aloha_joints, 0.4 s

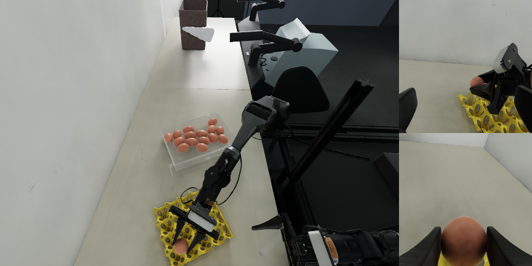R joints 56 146 -116 -64 -6 48, 385 280 109, 45 79 -41, 89 -39 22, 42. L joints 6 1 1 -2 10 -3, 185 309 224, 99 8 -12, 9 -99 5, 98. Camera 330 399 736, 3 -66 -75, -100 -5 0
[0.105, 0.020, 0.011, -0.028, 0.172, -0.044, 1.00, 0.976, 2.553, -2.026, -1.110, -0.105, 0.834, 0.43]

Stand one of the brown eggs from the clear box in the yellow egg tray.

[0.105, 0.020, 0.011, -0.028, 0.172, -0.044, 1.00, 0.924, 2.720, -2.192, -1.038, -0.282, 0.924, 0.32]
